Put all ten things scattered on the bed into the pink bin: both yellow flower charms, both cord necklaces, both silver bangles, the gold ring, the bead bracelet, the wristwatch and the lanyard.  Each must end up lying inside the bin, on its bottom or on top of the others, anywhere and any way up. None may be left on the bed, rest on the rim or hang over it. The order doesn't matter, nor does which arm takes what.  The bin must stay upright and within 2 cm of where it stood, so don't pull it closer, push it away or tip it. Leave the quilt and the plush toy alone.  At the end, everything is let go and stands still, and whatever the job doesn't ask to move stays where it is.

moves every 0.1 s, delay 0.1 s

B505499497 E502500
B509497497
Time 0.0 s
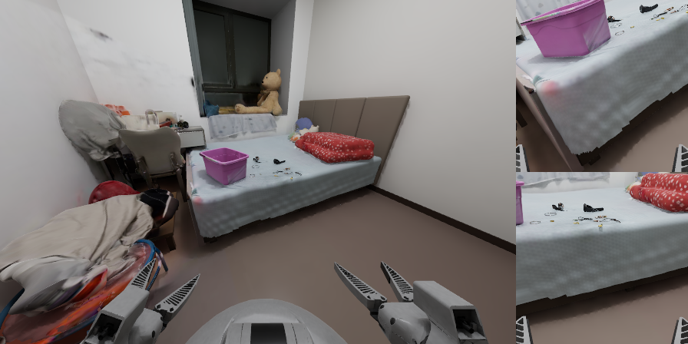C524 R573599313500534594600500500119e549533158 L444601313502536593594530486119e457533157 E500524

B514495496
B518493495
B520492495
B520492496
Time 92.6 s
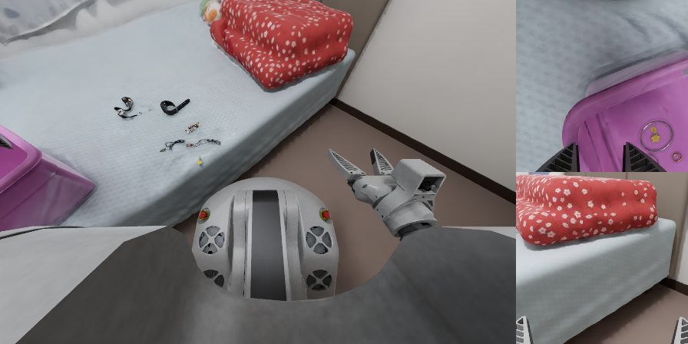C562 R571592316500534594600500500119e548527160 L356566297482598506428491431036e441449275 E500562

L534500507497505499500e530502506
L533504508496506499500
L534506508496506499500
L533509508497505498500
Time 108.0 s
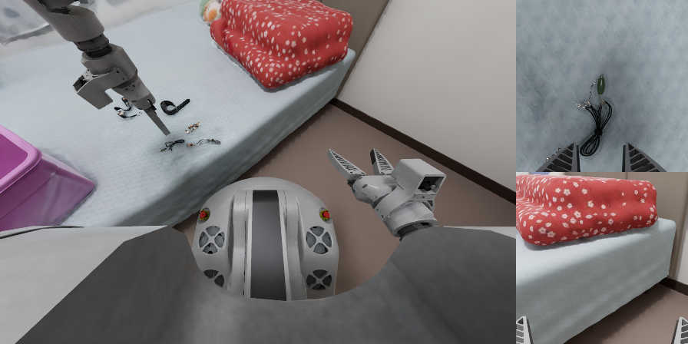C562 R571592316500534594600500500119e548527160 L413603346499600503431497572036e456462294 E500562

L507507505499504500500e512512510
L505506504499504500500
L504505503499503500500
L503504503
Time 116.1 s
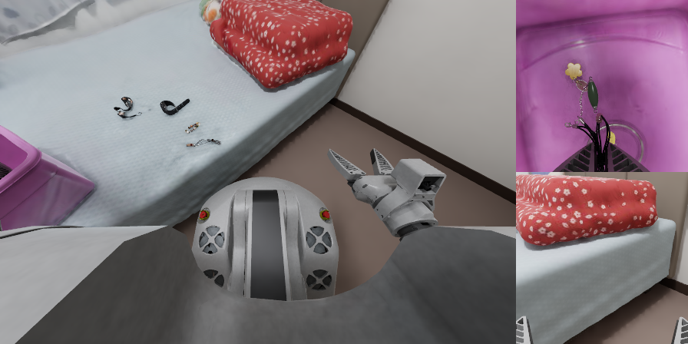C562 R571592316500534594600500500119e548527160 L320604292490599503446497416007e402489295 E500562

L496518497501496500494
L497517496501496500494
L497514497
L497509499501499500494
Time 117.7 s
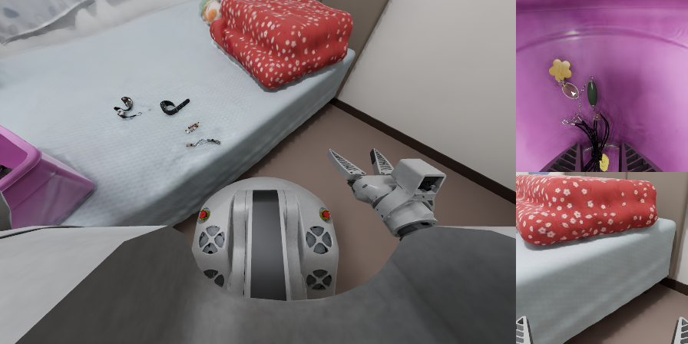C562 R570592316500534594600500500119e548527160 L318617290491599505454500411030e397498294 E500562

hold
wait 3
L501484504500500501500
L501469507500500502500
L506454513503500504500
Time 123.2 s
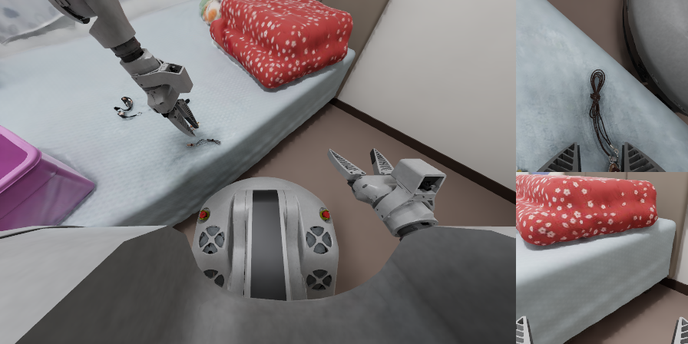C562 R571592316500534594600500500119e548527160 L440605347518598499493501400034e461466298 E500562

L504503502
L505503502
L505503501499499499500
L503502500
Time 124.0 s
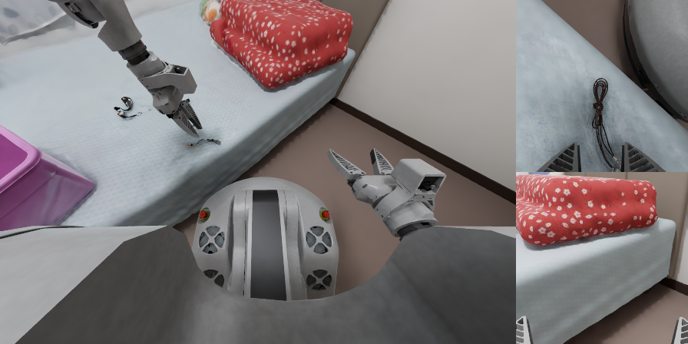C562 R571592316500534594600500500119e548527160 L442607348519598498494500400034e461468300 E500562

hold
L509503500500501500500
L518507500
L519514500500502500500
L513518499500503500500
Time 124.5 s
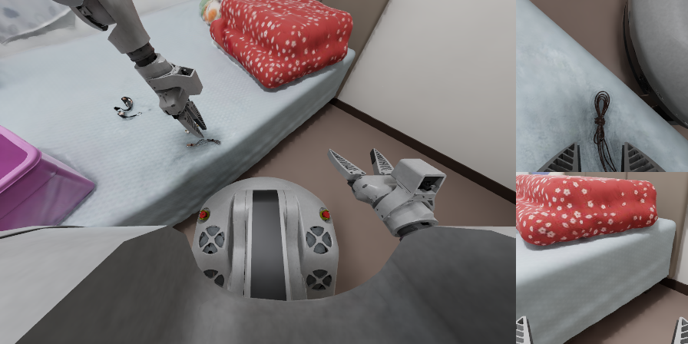C562 R571592316500534594600500500119e548527160 L447608348520598498493500400034e462468300 E500562

L510517498
L506510498
L501509499
L500511500
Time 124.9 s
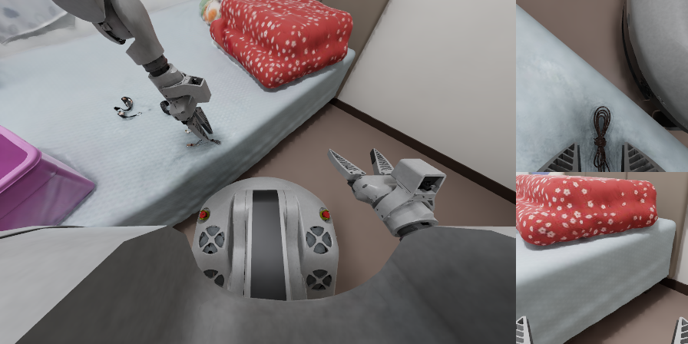C562 R571592316500534594600500500119e548527160 L451614348520598498491500400034e464471302 E500562

L500511499
L499507500
L499506500
L499506500
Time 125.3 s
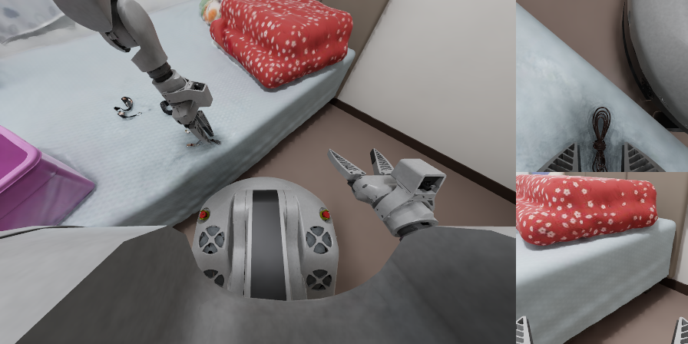C562 R571592316500534594600500500119e548527160 L451617348520598498491499400034e464473303 E500562

L499506500
L499505500
L499505500501501500488
L499505500501501500488
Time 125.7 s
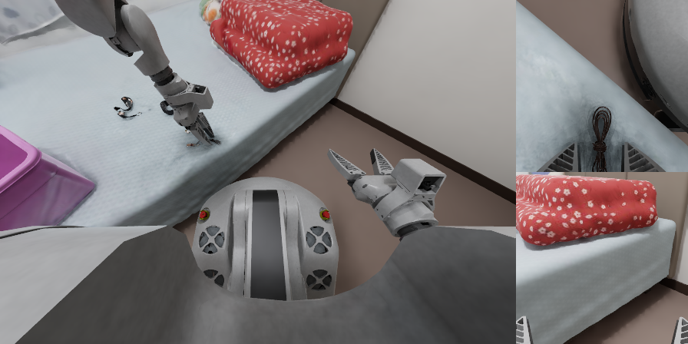C562 R571592316500534594600500500119e548527160 L451619348520598498491500400031e464474304 E500562

L500503499500500500473
L500501498499500500479
L500500499500500500493
L500500500500500500493
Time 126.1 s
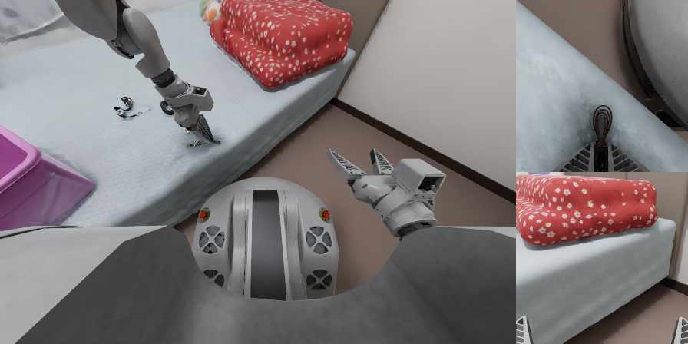C562 R571592316500534594600500500119e548527160 L451620348520598498490500400008e464475304 E500562

L500500500500500500493
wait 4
L500494500
L500488500
L499475501
L498466500
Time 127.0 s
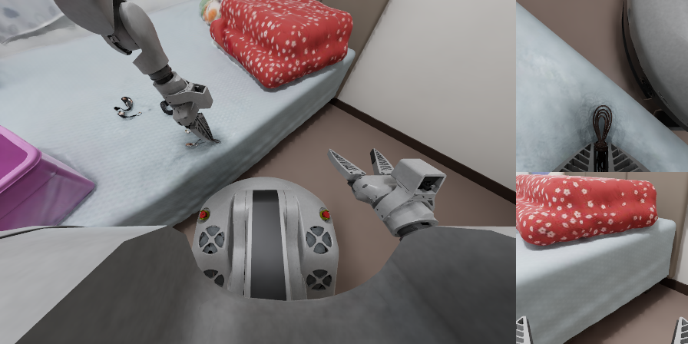C562 R571592316500534594600500500119e548527160 L451617347520598497490499400008e464473303 E500562

L488469495501500503493
L479475490502499506493
L474478486501499507493
L473478486501500507493
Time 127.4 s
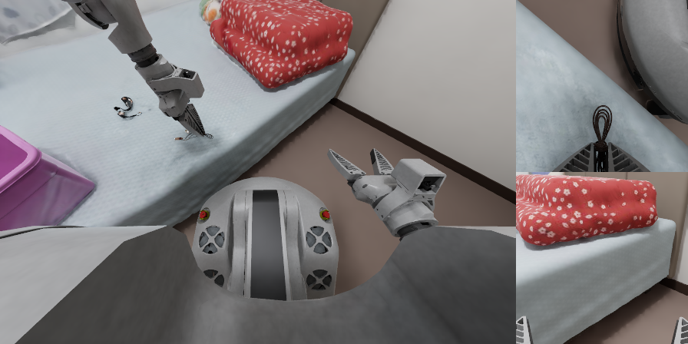C562 R571592316500534594600500500119e548527160 L445606344515599498491500400008e466466296 E500562

L473479486501500506493e496481480
L473479486501500506493e494481480
L474479487501499506493
L473479486501499506493
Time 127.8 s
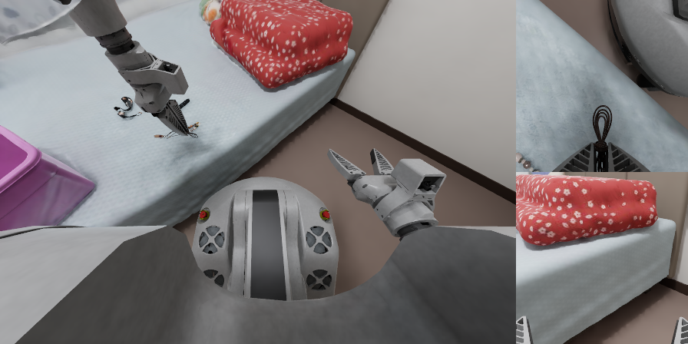C562 R571592316500534594600500500119e548527160 L434598339506600499491500400008e466459289 E500562

L472479486500500506493e494484480
L473479486500500505493e490483479
L474480487502500504493
L473480485502500505493
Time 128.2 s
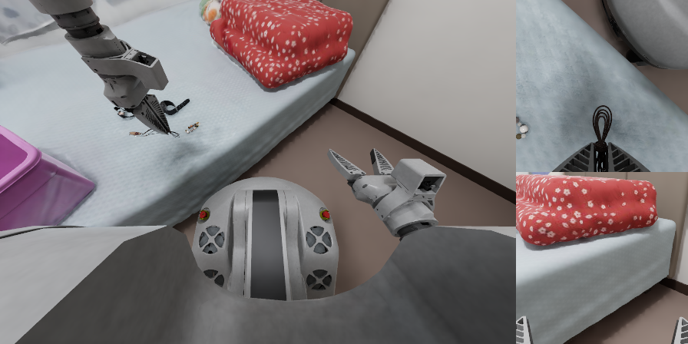C562 R571592316500534594600500500119e548527160 L423590333498600499491499400008e464453282 E500562

L474481486502501505493
L474481487501501504493e488486478
L474481488502501504493e484486477
L473482488502501504493
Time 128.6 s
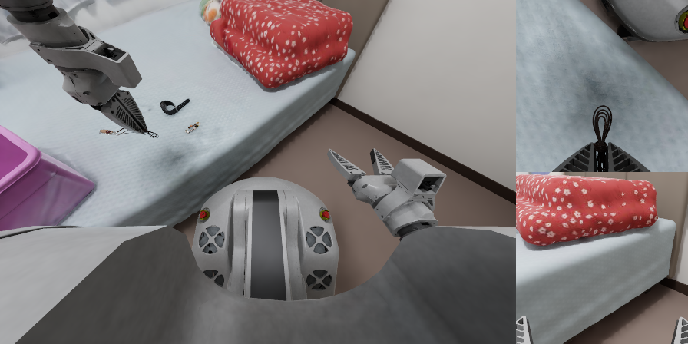C562 R571592316500534594600500500119e548527160 L412583326491600500490500400008e462449274 E500562

L473483487502502504493
L473483487502502503493
L474484488503503503493
L474484489503503503493
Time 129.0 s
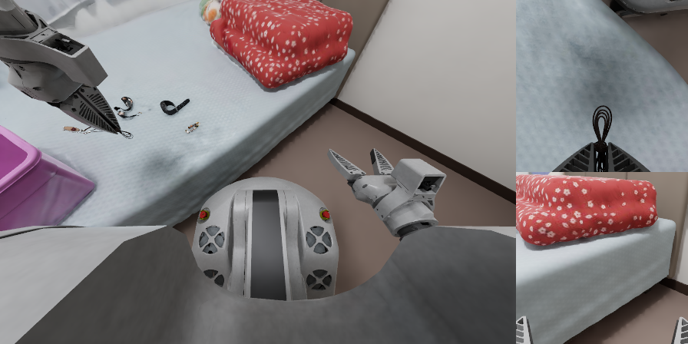C562 R571592316500534594600500500119e548527160 L399576321485599503488501401008e458445267 E500562

L474485488503503503493e487492477
L473485488503504504493e487492477
L473486489503504503493
L473486488503504503493
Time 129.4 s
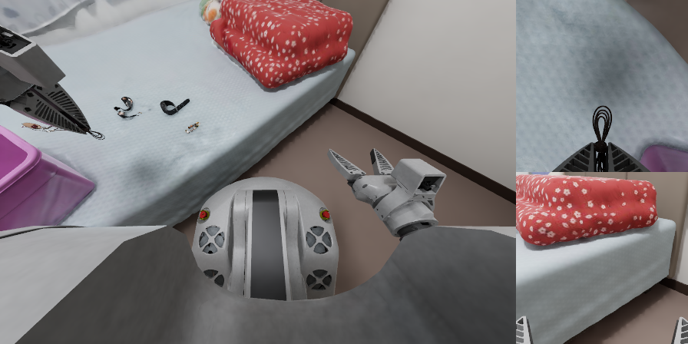C562 R571592316500534594600500500119e548527160 L387570315479598506483503402008e454443259 E500562

L473487489504504503493
L473487489504504503493
L473489489503504502493
L472489489503505502493
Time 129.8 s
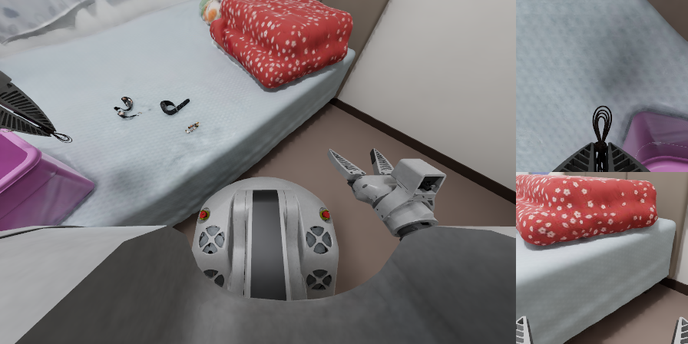C562 R571592316500534594600500500119e548527160 L375565309475596511477505403008e449441252 E500562

L471491490503505502493e486499491
L471492491503505502493e486500494
L469495489501505501493
L470498490501504501493
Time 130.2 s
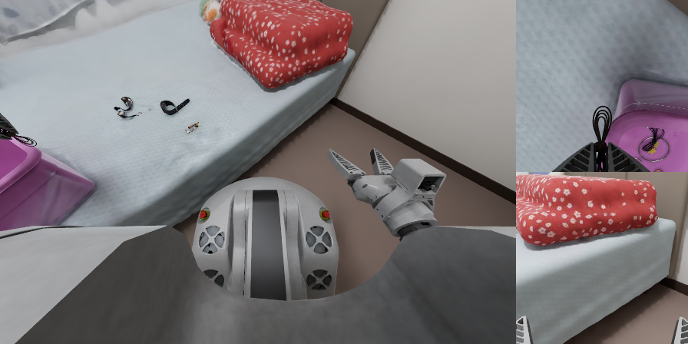C562 R571592316500534594600500500119e548527160 L362561304472595515470507405008e442441248 E500562

L470503491501505500493
L470506491501505499493
L472513493500504498493e471507503
L474517494499504498493e472509509
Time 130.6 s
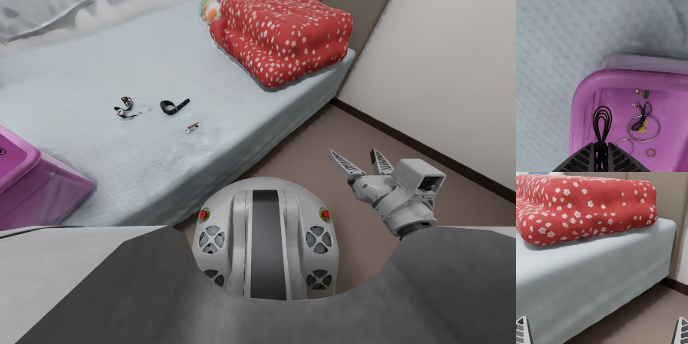C562 R571592316500534594600500500119e548527160 L348562299472594517465507407008e431443245 E500562

L475523494498504498493
L477526495498503498493
L479529496498502497493
L480530497498502496493
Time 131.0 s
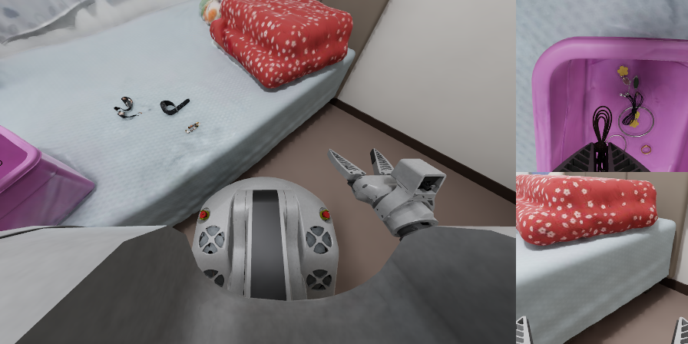C562 R571592316500534594600500500119e548527160 L338570297474595516460505408008e419447249 E500562

L482532497497503496493e472520522
L483533497497503496493e474522524
L483534496497502496493
L484535496497501496493
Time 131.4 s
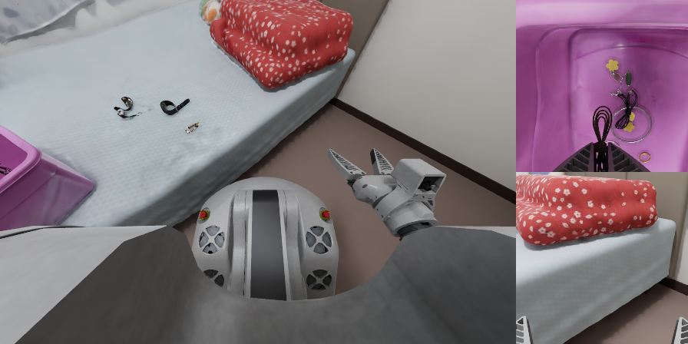C562 R571592316500534594600500500119e548527160 L329582296479597514457504410008e408455256 E500562

L486535497497501495493
L487535498497502495493
L488537497496502495493e479535526
L490535497496501496493e483535527
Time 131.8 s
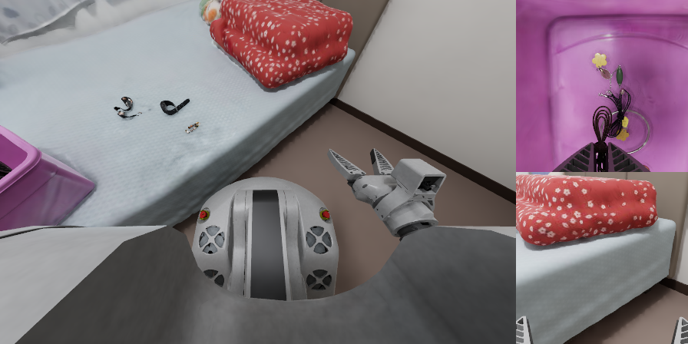C562 R570592316500534594600500500119e548527160 L322595296485598511455503411008e397466262 E500562

L493524494497501497493
L495520496498501498493
L496519499498500498493
L497519498498500498493
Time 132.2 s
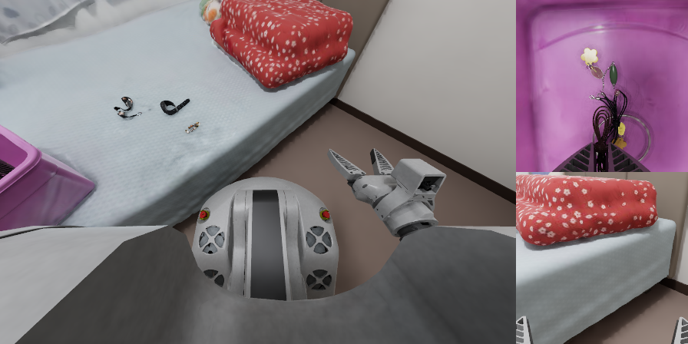C562 R570592316500534594600500500119e548527160 L319604295488599508454501411008e392476269 E500562

L497516497
L498511498499500498493
L499509498e498512509
L499509497498500499493
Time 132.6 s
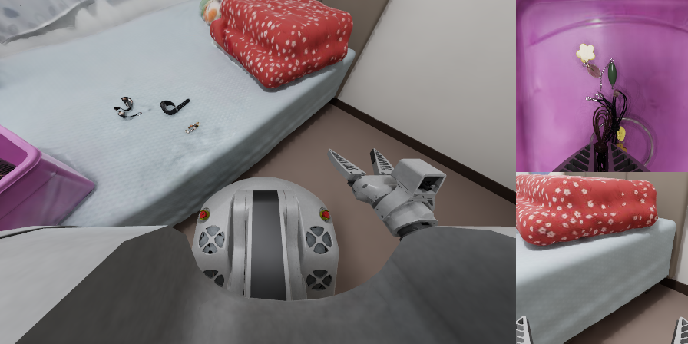C562 R570592316500534594600500500119e548527160 L318609295490599507454501411008e390483272 E500562

L499507497
L500506499
L500506499
L499506500
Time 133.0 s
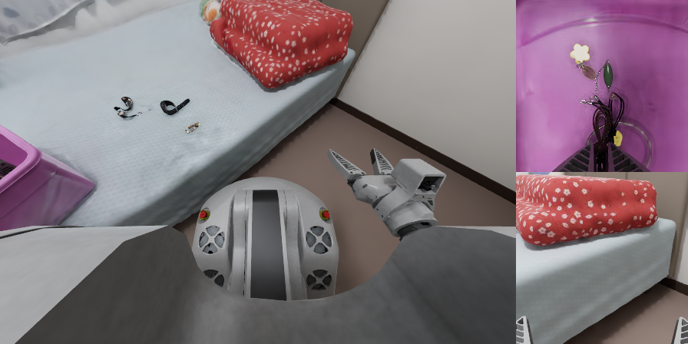C562 R570592316500534594600500500119e548527160 L317611294490599505454500411008e390486274 E500562

L499504500
L500503500500501499522
L500503501500501499522
L501503499499500500517
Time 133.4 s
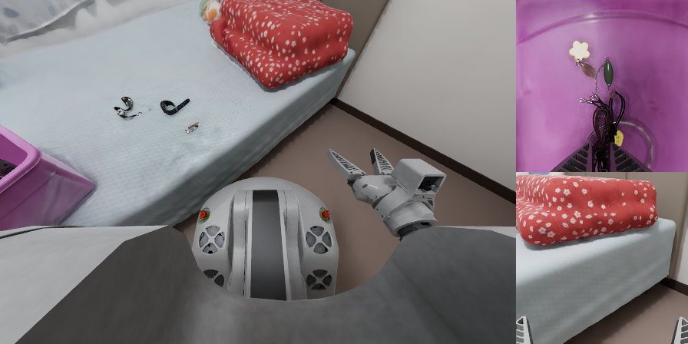C562 R570592316500534594600500500119e548527160 L316613295491599505454500411018e389487274 E500562

L501502499
hold
hold
hold
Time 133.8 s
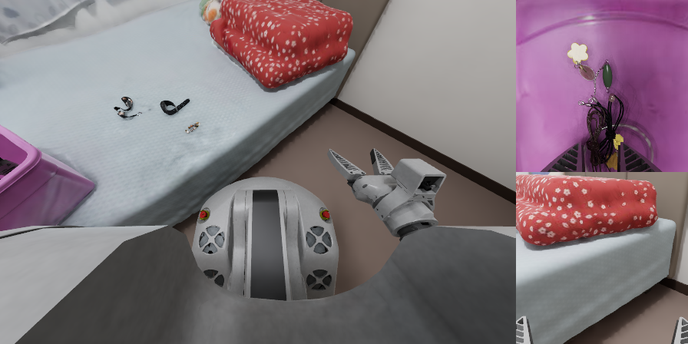C562 R570592316500534594600500500119e548527160 L317613294491599504454499411027e389487274 E500562

hold
L505484501501503500500
L510469501501506500500
L515454505501508501500
L520448505501509501500
L523445504502511502500e531452490
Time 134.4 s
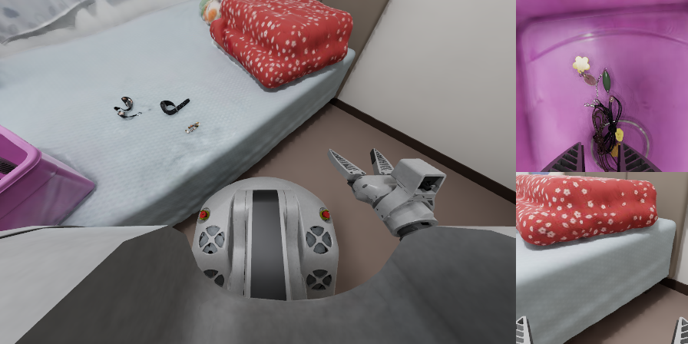C562 R570592316500534594600500500119e548527160 L321601294490599505447499415027e394476271 E500562

L524445504502511503500e536453489
L525446505501512505500
L527448506501512504500
L531455511501513503500
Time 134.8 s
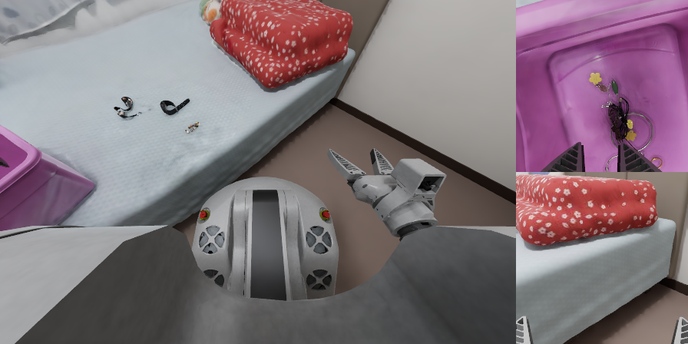C562 R571592316500534594600500500119e548527160 L331581295487599507434497425027e407459266 E500562

L534461512501513503500e536473484
L533472513500512502500e533479490
L529480514500511502500
L528491515500511501500
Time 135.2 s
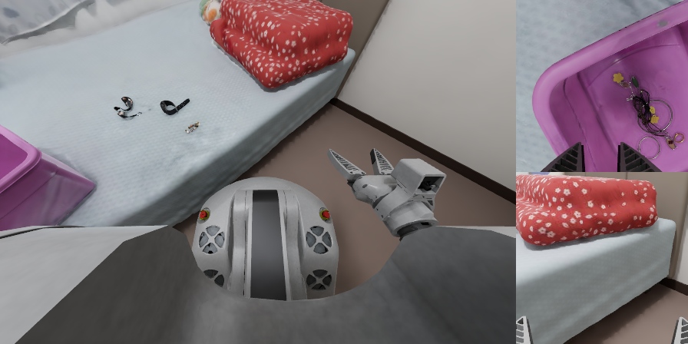C562 R571592316500534594600500500119e548527160 L344567301485598510422495438027e420449260 E500562

L529496517499511501500
L528501519499511501500e519494505
L526503519499511501500e518496507
L526506519499511501500
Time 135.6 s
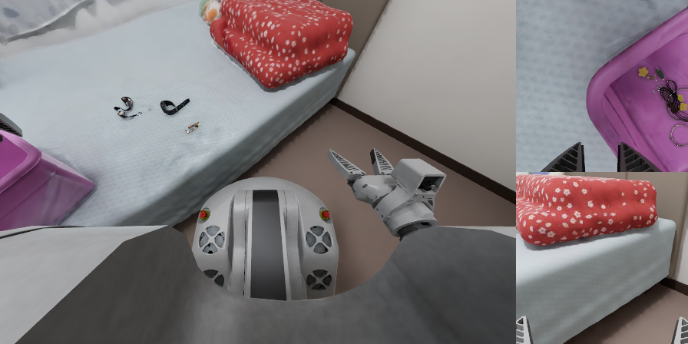C562 R571592316500534594600500500119e548527160 L356566308486598512413493451027e426446259 E500562

L526508519499510501500
L525510519498510501500
L525511520498510500500
L525512519498510500500
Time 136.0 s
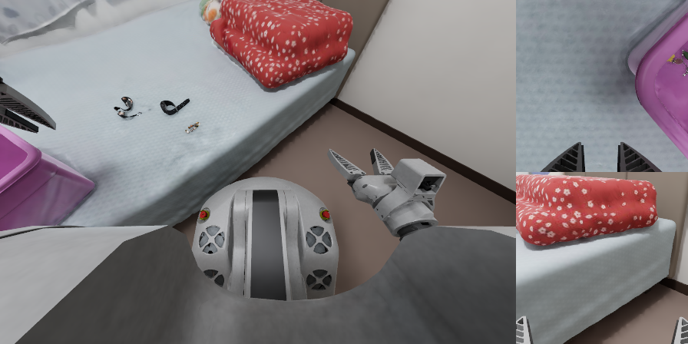C562 R571592316500534594600500500119e548527160 L367569317487598513407492465027e431445262 E500562

L524513518498509500500e513502517
L523513519498509500507e515504520
L524514520498510500507
L524515519498510500507
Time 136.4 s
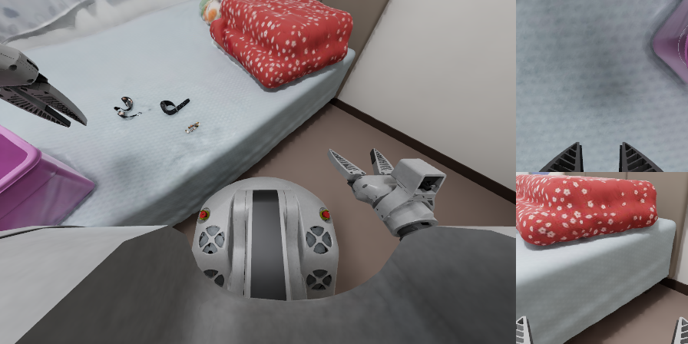C562 R571592316500534594600500500119e548527160 L377574326488599512403491478032e435446268 E500562

L524515518498509499500
L523515519497509499506
L523515520497509499500e513508522
L523515519498509499506e515509523
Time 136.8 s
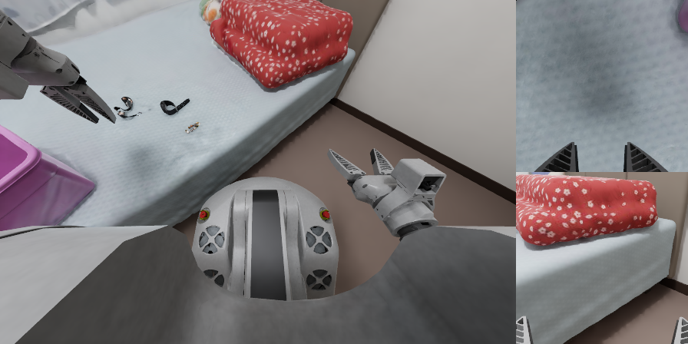C562 R571592316500534594600500500119e548527160 L387580334491599511401492491039e438449274 E500562

L522515520498510500500
L522515520498510500506
L522515520498509500500
L522515520498509500506e520515524
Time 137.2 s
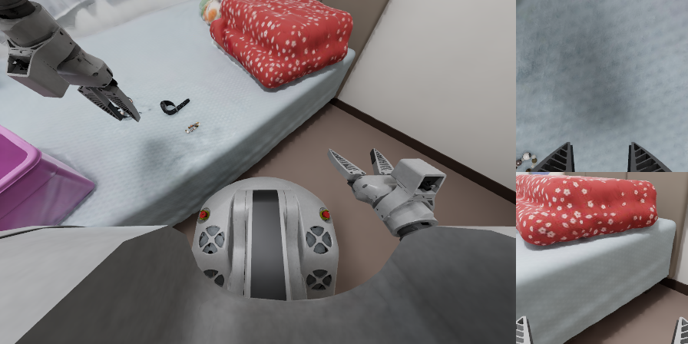C562 R571592316500534594600500500119e548527160 L397586343493599510400493505046e443453283 E500562

L522515520497509499500e524517526
L522516521497509500506
L522516521498510500500
L522516520498510499500
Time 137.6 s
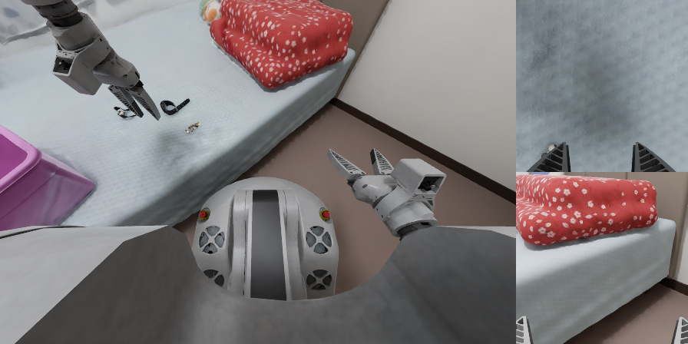C562 R571592316500534594600500500119e548527160 L406592352495600508402494518053e450459292 E500562

L523516520497509499500e528525524
L523516520497509499500e534529525
L523517521497510501500
L523516521498509500500
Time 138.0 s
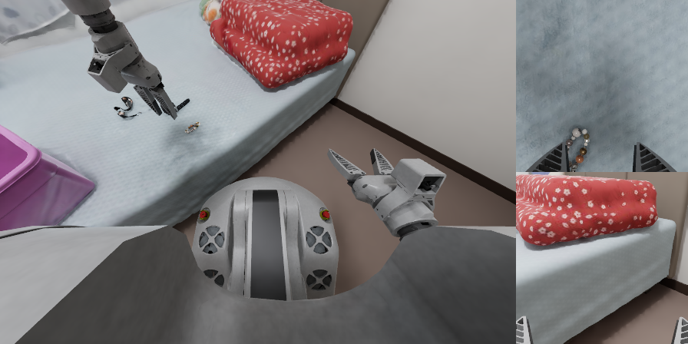C562 R571592316500534594600500500119e548527160 L416598360498600505405496530054e458467300 E500562

L521515518498509499500
L512510511498506500500e514519511
L511508509498504500500e514518509
L512508510499505500500
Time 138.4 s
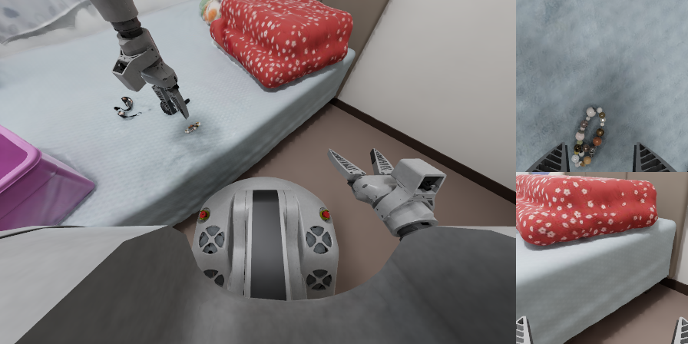C562 R571592316500534594600500500119e548527160 L423602367499600503408498540054e463475305 E500562

L512508509499504499500
L509506507499504500500
L507505505499503500500
L505504503499502500500
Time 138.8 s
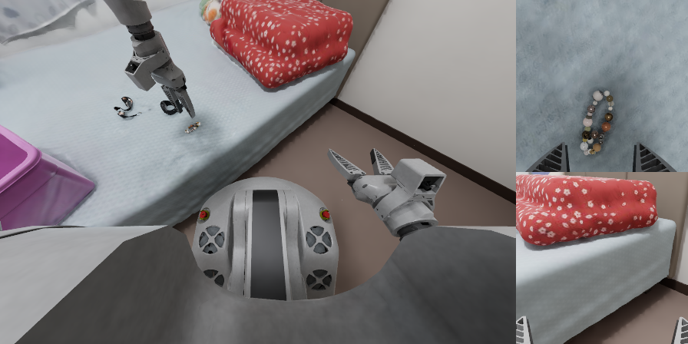C562 R571592316500534594600500500119e548527160 L427605370499600502411498545054e465479307 E500562

L504503503499502500500
L504502502
L503502502499501500500
L503502502499502500500
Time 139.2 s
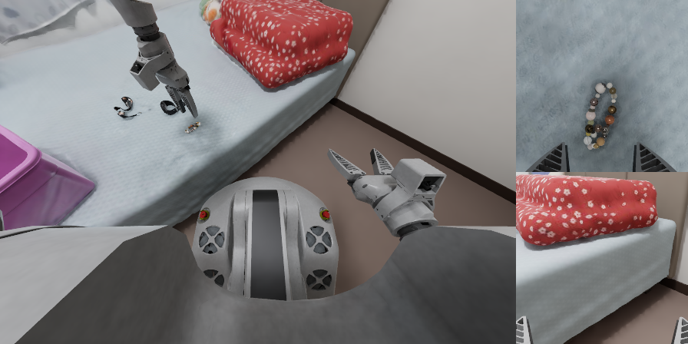C562 R571592316500534594600500500119e548527160 L429606372500600502412499547054e466481308 E500562

L503502502
L503502501
hold
hold
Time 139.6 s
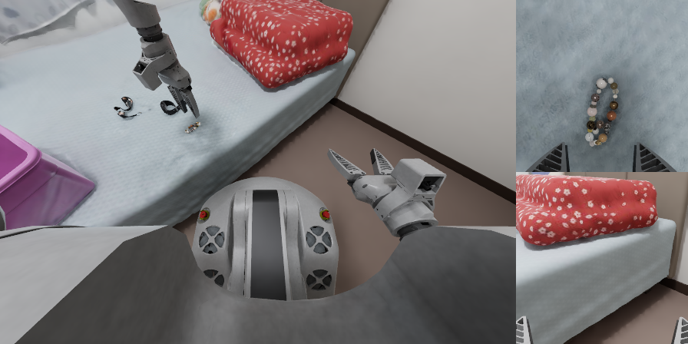C562 R571592316500534594600500500119e548527160 L430607373500600501412499548054e466482309 E500562

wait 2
L496503493
L491507486499499500500
L490513487500498500500
L492517491500497500500
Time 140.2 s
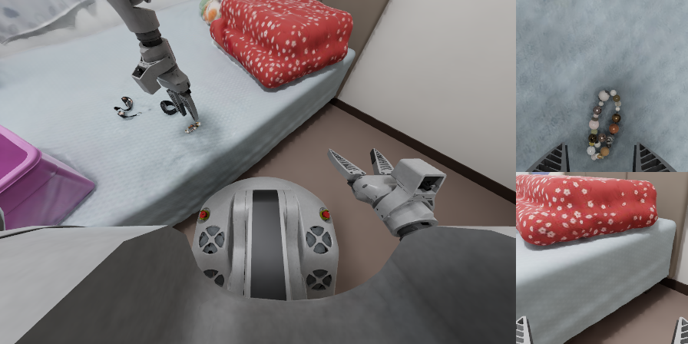C562 R571592316500534594600500500119e548527160 L428609370499600500412499548054e465482309 E500562

L494516493
L496510496
L498509499e504507503
L498510500e505508503
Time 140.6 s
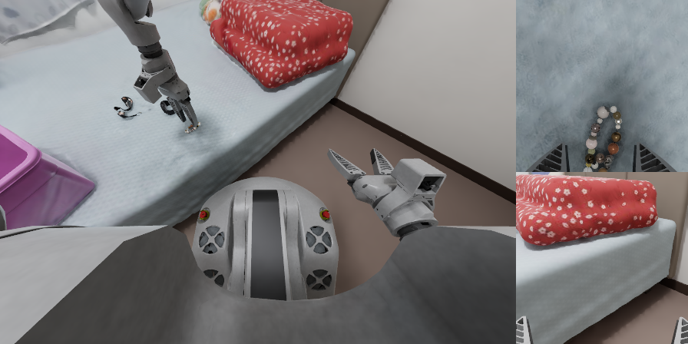C562 R571592316500534594600500500119e548527160 L426614368499600500411500546054e464483310 E500562

L500511499
L500508499
L499507500
L499506501
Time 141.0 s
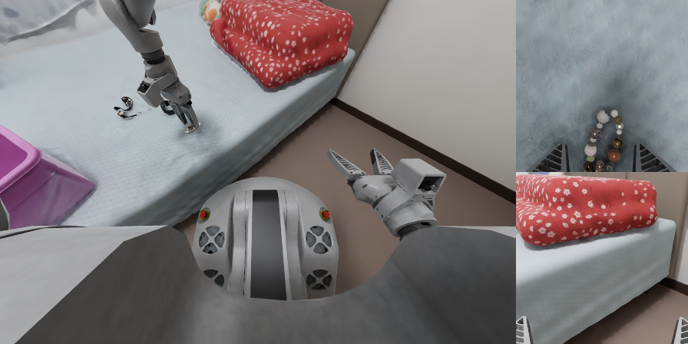C562 R571592316500534594600500500119e548527160 L427618367500600500411500546054e465485311 E500562

L499504501
L499503501501499500496
L499504501
L500504500500500500495
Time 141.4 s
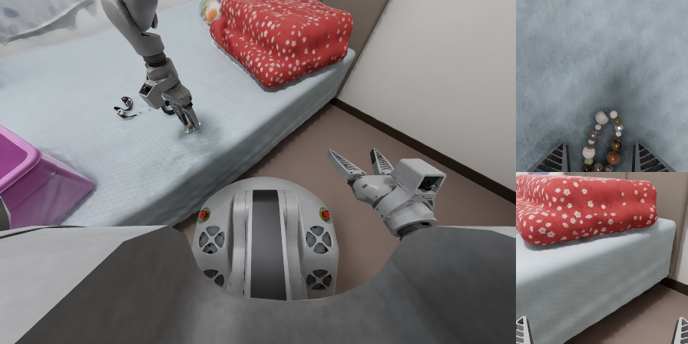C562 R571592316500534594600500500119e548527160 L426619367499600500411499545051e465486311 E500562

L500504500
L500502500500500499495
hold
L500500501500500500477e504502500
